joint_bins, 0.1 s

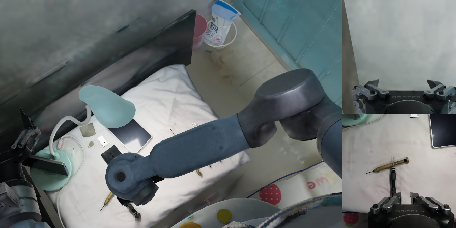R joints -21 78 -61 77 121 -20 67, 295 50 131, 0 4 -100, 11 -99 -4, 20. L joints 73 -80 -31 -115 -8 25 5, 535 208 462, 95 -14 -29, -15 -99 -2, 104. Camera 127 49 1284, 26 -17 -95, -54 -84 0

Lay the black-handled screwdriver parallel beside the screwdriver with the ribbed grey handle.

128 133 127 122 126 128 126 48 128 128 128 128 128 128 128 255
